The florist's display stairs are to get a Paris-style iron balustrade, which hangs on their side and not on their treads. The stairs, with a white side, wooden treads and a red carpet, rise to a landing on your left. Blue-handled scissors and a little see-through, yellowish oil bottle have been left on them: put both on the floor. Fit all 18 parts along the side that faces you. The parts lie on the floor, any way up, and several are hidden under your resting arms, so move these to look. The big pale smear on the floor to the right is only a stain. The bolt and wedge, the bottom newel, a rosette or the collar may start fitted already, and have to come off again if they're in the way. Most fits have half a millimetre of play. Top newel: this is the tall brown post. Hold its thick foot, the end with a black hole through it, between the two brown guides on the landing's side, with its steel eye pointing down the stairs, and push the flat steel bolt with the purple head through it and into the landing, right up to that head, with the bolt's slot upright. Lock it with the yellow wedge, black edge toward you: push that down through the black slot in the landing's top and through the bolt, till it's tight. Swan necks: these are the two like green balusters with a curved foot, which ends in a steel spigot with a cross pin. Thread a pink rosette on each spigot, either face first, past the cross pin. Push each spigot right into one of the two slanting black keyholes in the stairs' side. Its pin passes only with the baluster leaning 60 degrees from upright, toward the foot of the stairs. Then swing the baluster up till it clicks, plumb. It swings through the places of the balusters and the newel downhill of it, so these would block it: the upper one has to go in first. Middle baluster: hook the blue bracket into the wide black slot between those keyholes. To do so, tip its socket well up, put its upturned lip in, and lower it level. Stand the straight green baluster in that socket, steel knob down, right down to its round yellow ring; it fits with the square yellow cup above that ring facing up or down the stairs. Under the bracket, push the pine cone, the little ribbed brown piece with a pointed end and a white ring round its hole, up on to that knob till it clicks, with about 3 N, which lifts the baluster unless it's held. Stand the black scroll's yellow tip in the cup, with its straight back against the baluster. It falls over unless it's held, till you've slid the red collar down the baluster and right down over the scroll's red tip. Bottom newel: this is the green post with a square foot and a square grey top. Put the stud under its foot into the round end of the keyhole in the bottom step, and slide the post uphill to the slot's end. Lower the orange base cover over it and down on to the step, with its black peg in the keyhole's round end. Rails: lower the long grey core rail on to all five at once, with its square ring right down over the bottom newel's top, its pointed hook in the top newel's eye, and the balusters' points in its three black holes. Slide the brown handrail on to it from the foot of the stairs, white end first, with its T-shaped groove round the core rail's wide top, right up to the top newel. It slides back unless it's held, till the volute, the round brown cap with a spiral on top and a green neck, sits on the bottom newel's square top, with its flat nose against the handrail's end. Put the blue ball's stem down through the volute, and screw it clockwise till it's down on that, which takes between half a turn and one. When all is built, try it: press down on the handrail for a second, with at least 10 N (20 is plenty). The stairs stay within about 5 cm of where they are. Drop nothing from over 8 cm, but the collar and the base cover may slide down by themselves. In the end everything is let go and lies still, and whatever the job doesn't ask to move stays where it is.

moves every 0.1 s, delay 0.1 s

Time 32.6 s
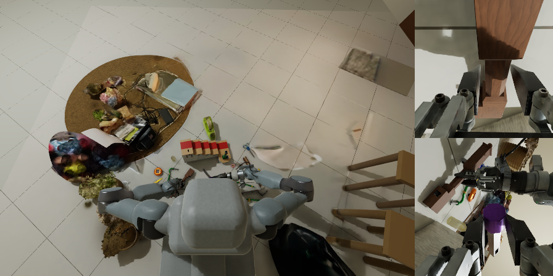C566 R507817306406532491476415454022e626723275 L456858310521592532416500554022e378725260

L500500500500500500479
L500500500500500500479
L500500500500500500479
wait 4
L500480498498498499490
L501459497497496498490
L507445496491487492490
